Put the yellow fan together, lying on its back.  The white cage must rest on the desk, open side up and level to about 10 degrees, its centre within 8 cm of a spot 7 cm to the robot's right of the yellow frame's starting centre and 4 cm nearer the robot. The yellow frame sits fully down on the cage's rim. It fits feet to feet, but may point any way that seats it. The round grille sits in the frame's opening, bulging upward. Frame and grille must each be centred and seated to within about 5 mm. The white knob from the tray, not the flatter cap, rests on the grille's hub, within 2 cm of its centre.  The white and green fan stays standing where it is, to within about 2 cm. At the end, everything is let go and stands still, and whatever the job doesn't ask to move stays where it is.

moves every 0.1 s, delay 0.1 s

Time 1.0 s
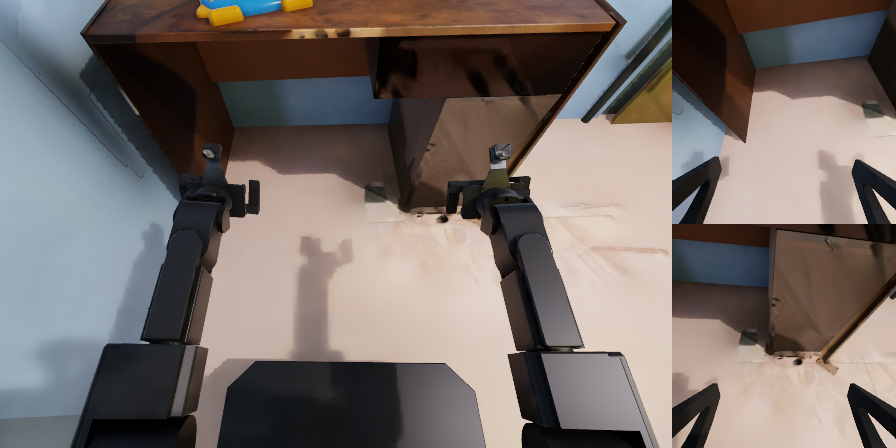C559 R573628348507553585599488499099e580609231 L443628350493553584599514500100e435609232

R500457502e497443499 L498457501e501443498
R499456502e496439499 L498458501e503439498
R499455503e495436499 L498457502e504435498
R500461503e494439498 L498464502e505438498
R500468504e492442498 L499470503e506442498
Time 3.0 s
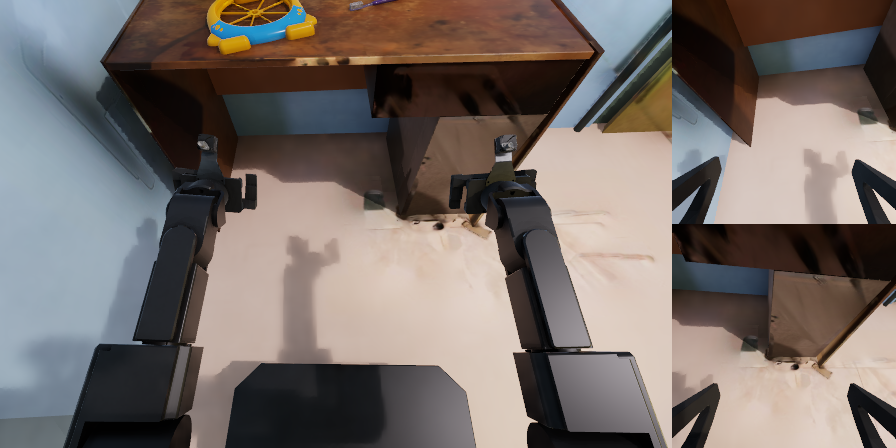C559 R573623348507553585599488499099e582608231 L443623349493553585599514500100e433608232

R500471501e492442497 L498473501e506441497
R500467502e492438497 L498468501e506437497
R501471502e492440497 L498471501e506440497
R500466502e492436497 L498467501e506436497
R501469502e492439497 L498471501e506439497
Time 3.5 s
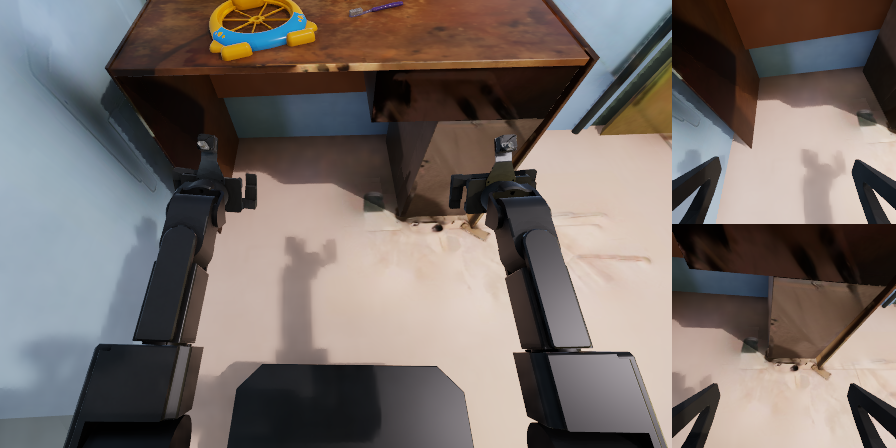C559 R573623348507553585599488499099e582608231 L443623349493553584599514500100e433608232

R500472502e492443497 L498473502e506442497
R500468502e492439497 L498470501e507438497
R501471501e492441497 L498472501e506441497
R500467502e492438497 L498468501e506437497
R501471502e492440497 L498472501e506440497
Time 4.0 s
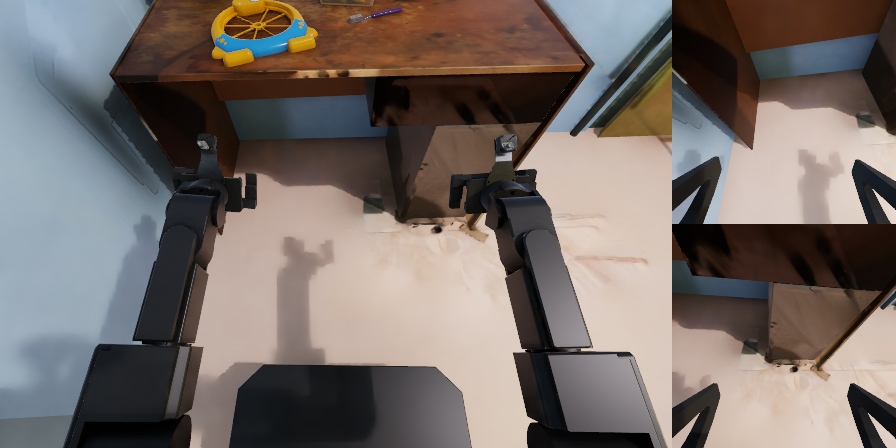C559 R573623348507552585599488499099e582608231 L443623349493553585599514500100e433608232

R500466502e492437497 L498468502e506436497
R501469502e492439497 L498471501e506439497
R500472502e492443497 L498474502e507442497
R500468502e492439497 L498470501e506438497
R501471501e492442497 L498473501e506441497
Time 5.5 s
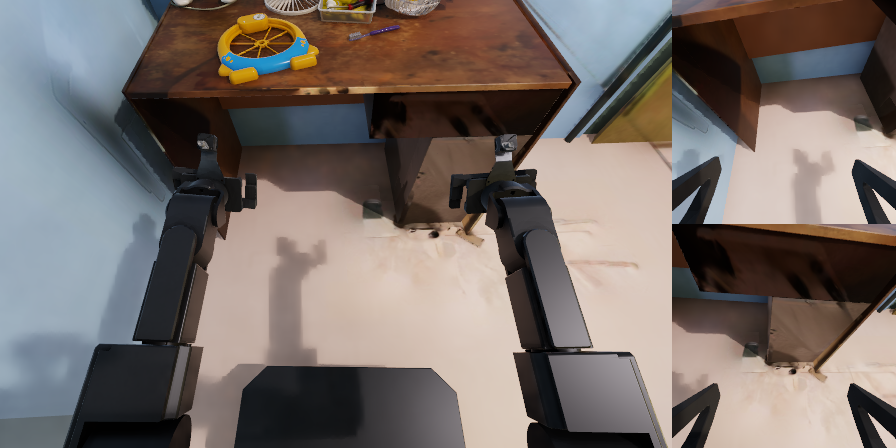C559 R573623348507552585599488499099e582608231 L443623349493553585599514500100e433608232

R501470502e492440497 L498471501e507439497
R500473502e492443497 L498474502e507442497
R501469502e492438497 L498470501e507438497
R501471501e492442497 L498473501e506441497
R500467502e492437497 L498468501e507437497
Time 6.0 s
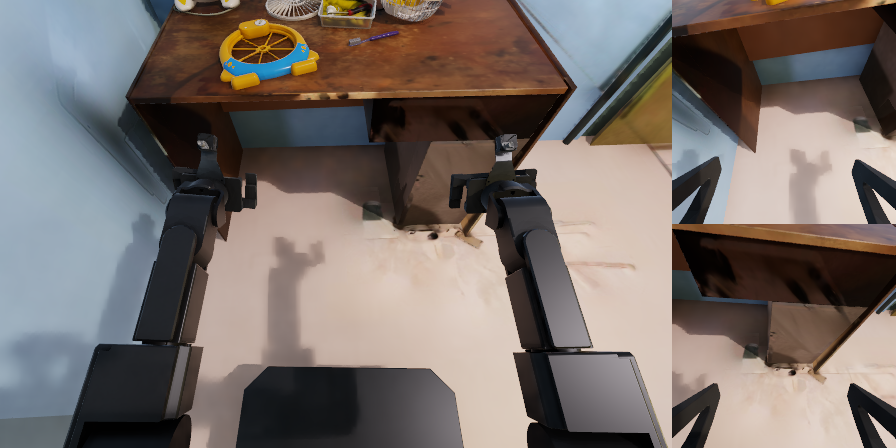C559 R573623348507552585599488499099e582608231 L443623350493552585599514500100e433608232

R501471502e492441497 L498472501e506440497
R500467502e492437497 L498468501e506436497
R501470502e492439497 L498471501e507439497
R500473502e492443497 L498474501e507442497
R500469502e492439497 L498470501e507438497
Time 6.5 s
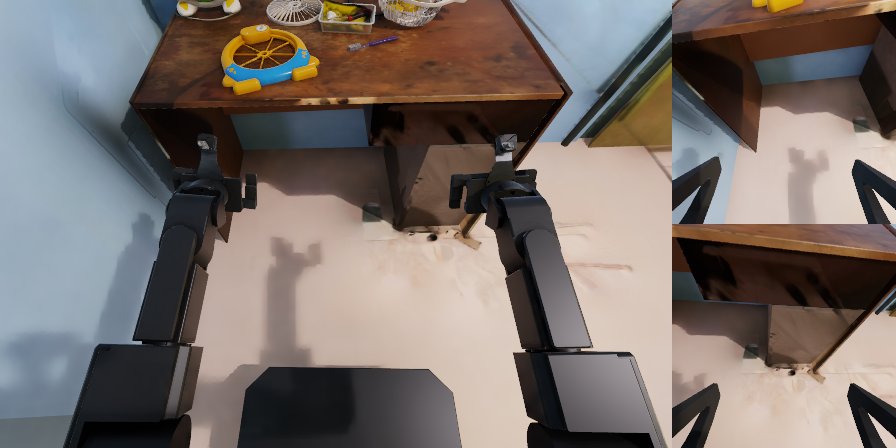C559 R573623348507552585599488499099e582608231 L443623349493553585599514500100e433608232

R501471501e492441497 L497473501e506441497
R500466502e492438497 L498469501e507437497
R501471502e492441497 L498472501e507440497
R501467502e492437497 L498468501e507436497
R501470502e492439497 L498471501e507439497
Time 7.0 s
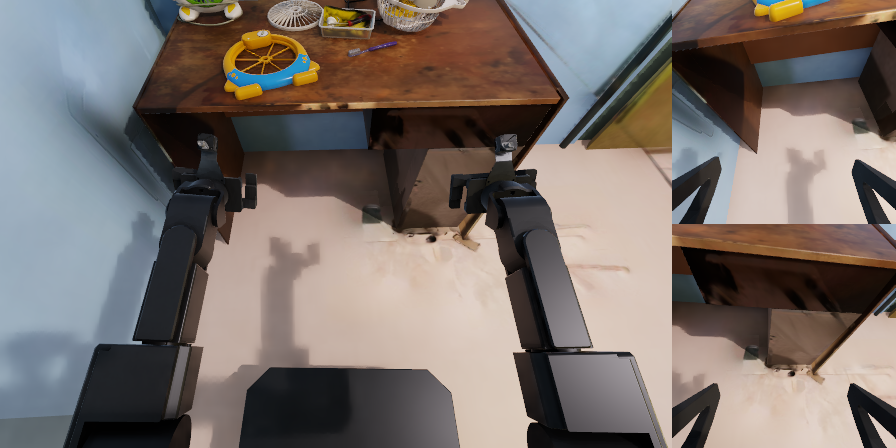C559 R573623348507552585599488499099e582608231 L443623349493553585599514500100e433608232

R501473502e492443497 L498474502e507442497
R501469502e492438497 L498470501e507438497
R501471501e492441497 L498473501e507441497
R501467502e492437497 L498468501e507437497
R501471502e492441497 L498472501e507440497
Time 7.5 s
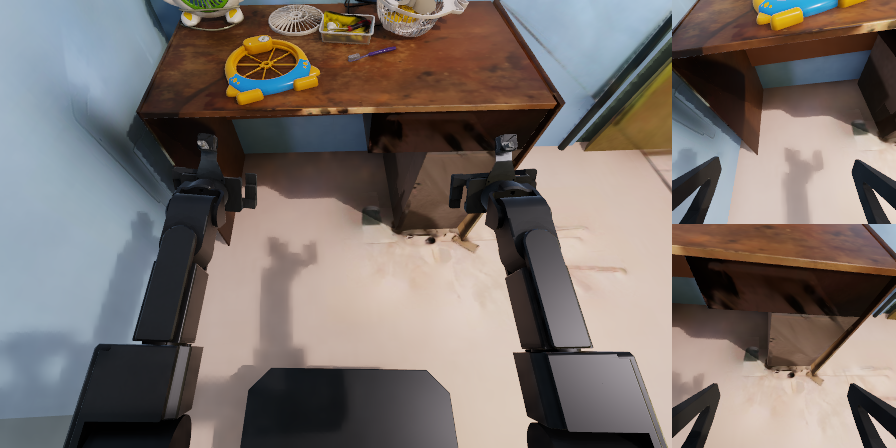C559 R573623348507552585599488499099e582608231 L443623349493553585599514500100e433608232

R501467502e492437497 L498468501e507436497
R501470502e492439497 L498471501e507439497
R501473502e492443497 L498474502e507442497
R501469502e492439497 L498470501e507438497
R501471501e492442497 L498473501e507441497
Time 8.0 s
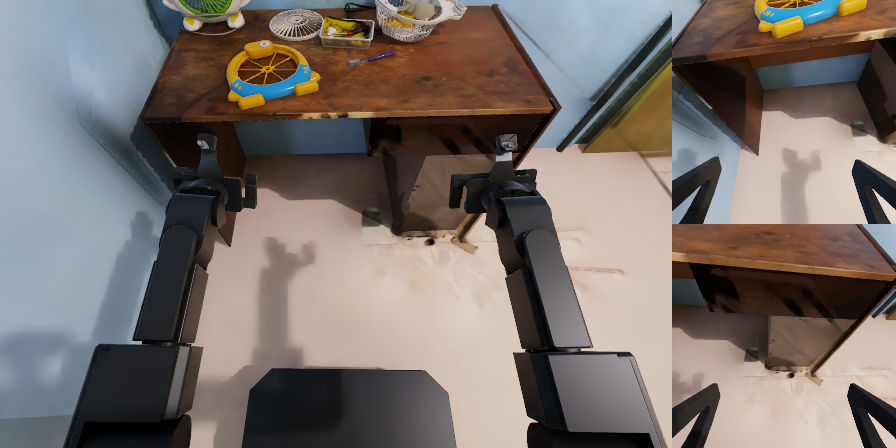C559 R573623348507552585599488499099e582608231 L443623350493552585599514500100e433608232

R501467502e492437497 L498468501e507437497
R501471502e492441497 L498472501e507440497
R501467502e492436497 L498468501e507436497
R501470502e492440497 L498471501e507439497
R500473502e492443497 L498474502e507442497
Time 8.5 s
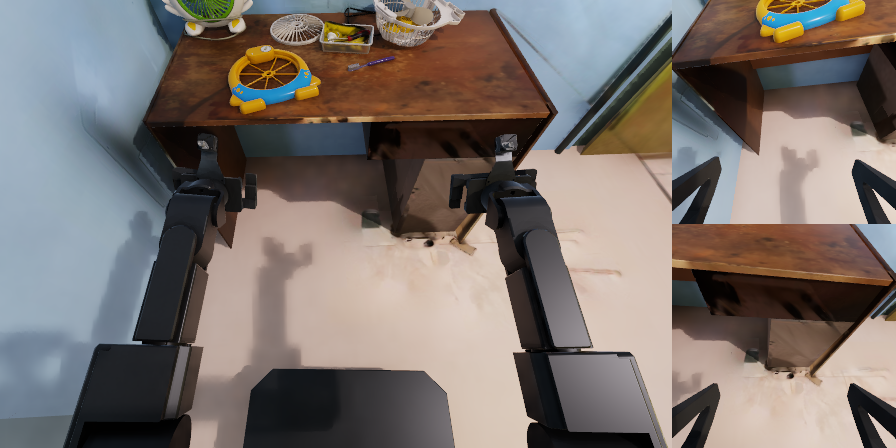C559 R573623348507552585599488499099e582608231 L443623349493553584599514500100e433608232

R501469502e492439497 L498470501e507438497
R501471502e492442497 L498473501e507441497
R500468502e492439497 L498469501e507438497
R501472501e492442497 L498473501e506441497
R500474502e492445497 L498476501e507444497
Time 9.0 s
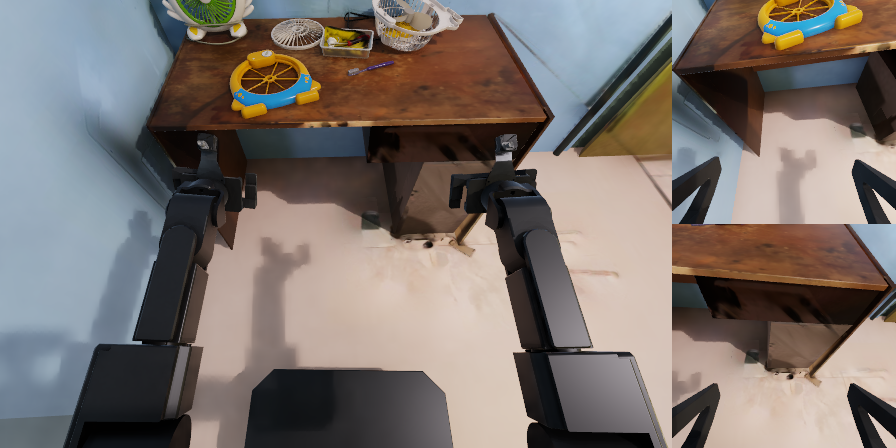C559 R573623348507552585599488499099e582608231 L443623349493553585599514500100e433608232

R501478501e492447497 L498479501e507447497
R501480501e492450497 L498481500e507450497
R502483500e492453497 L499485500e507453497
R502484500e493456497 L499485499e506456498
R502483500e493459498 L499485499e506459498
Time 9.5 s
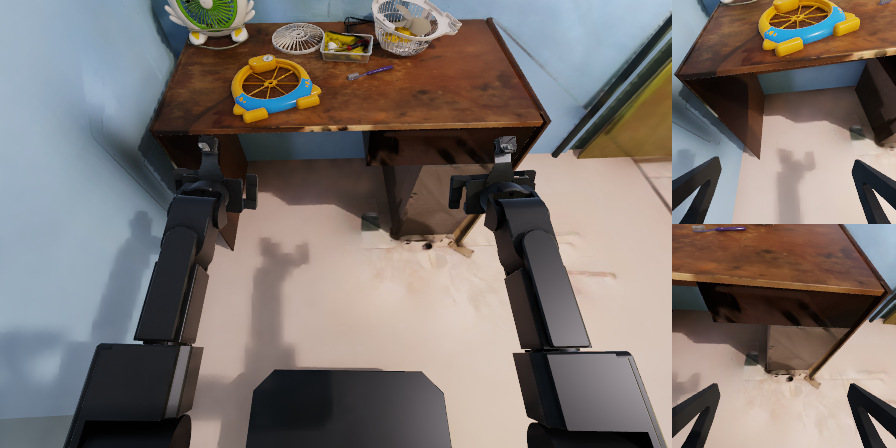C559 R573624349507551586599488499099e582608231 L443624350493552585599514499100e433608232

R500484500e493462498 L499483500e506462498
R500484500e494465498 L500484500e505465499
R500484500e495467498 L500484500e505468498
R500484500e496470499 L501484500e505471499
R500483500e497473499 L501484500e505474499
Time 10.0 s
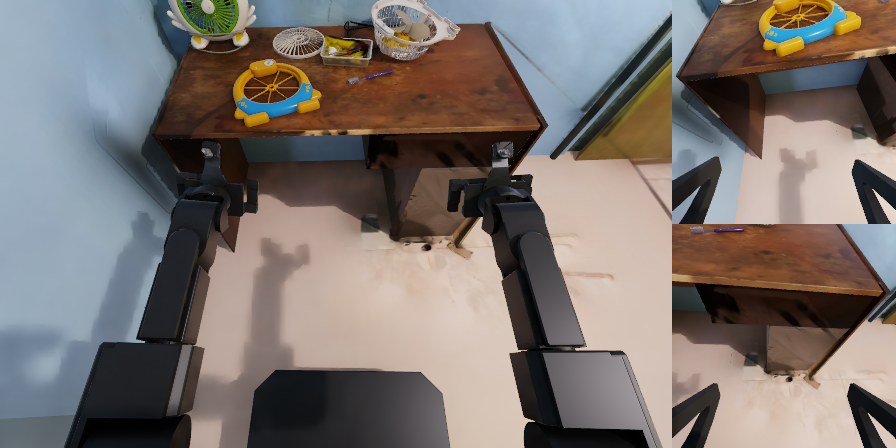C559 R574627349507551586599488499099e581609231 L442628350493552585599515499100e433608232

R499484500e498476499 L502484500e504476499
R500484500e499478499 L501484499e503479499
R500485499e499481499 L500484500e501481499
R500486500e499484499 L500486500e501484499
R500489500e499487499 L501490500e501487499
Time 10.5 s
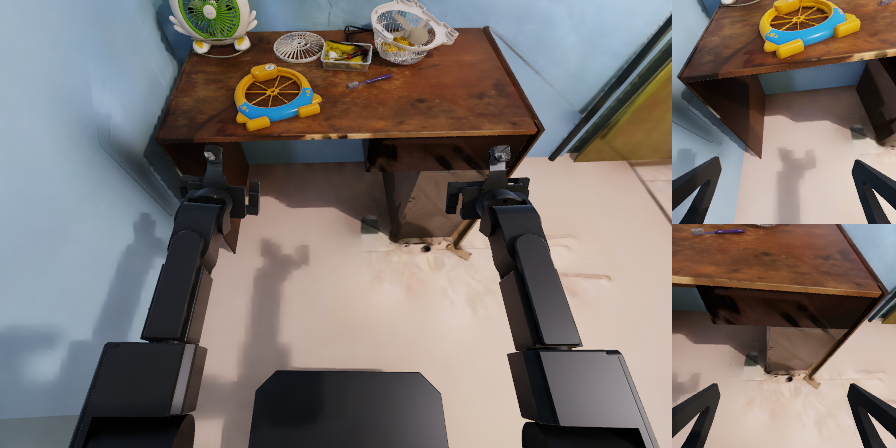C559 R574629349507552585599488499099e580609231 L442630350493552585599515499100e434609232

R500492500e500490499 L501492500e501490499
R500495500 L501495500
R499496500 L501497500
R499498500
hold
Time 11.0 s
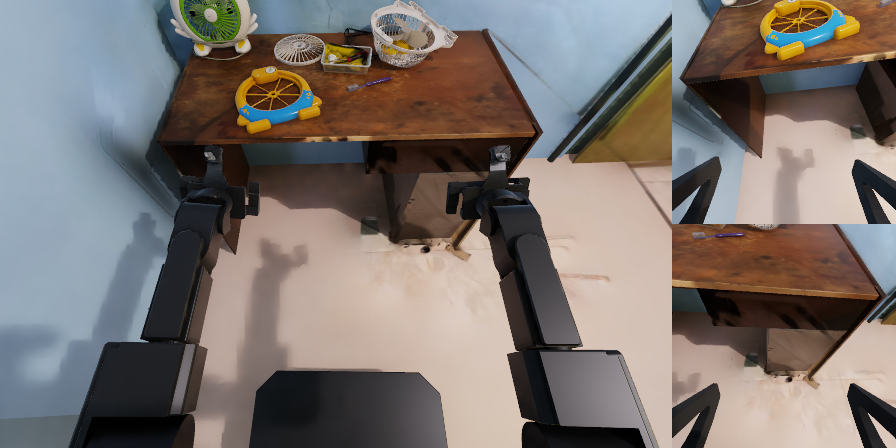C559 R574629349507552585599488498099e580609231 L442630350493552585599515499099e435609231

R508497494498506503500 L504499485498498498500
R516494488496513507500 L508499471496495497500
R525487482495520511489 L515496452494493495489
R529484479493524514489 L518494444493491494489
R533481478493526514487 L517488441494490493488
R533480479494526513494 L517488441493490493494
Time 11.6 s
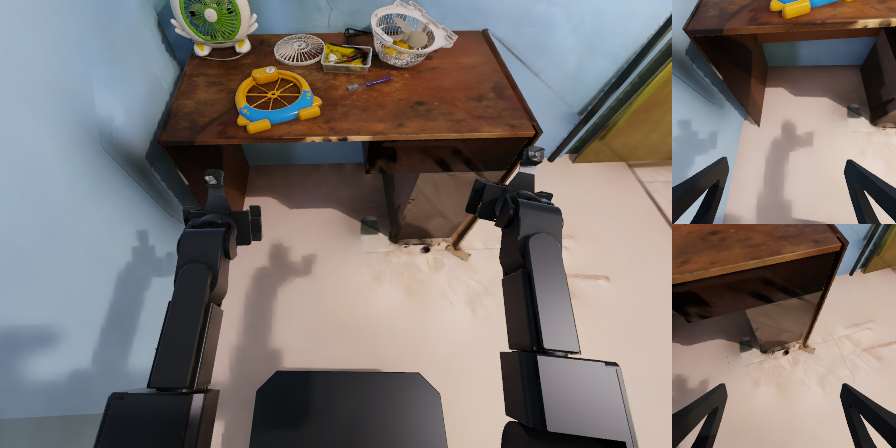C559 R585629339523567571595501468087e573610230 L447632330487565575599509509086e442610217

R534477482495526512489 L516488442493490494489
R534476484495526513493 L517489443494490493493
R533478485495525512489 L516490445494491494490e515490459
R531480485495524510494e504495524 L516491448493492494494e508489463
R524485489496518508493e506495519 L515490462496496497494
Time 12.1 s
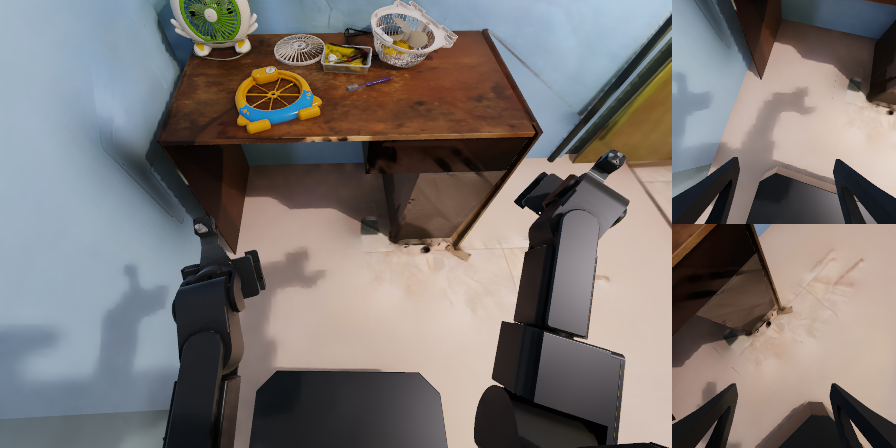C559 R602623326532585541564512424068e567610237 L454631297482580557596501529068e454608195

R520487494497512505500 L511491472498496497500
R516491496499508502500 L510494485499498497500e499496490
R509494502 L505495496e492499498
R504498501 L502496502502502501500
R503498501 L497496502
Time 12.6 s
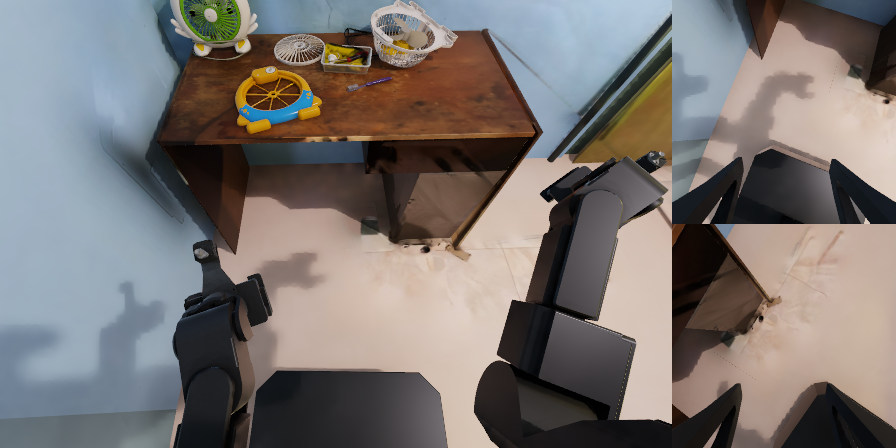C559 R607620324532588535555513417065e568609241 L457630289482583553594499534065e456605188

R503498501 L498496502
R503498501 L498496502
R503498501 L498497502
R502498501 L499498501
R502498501
hold
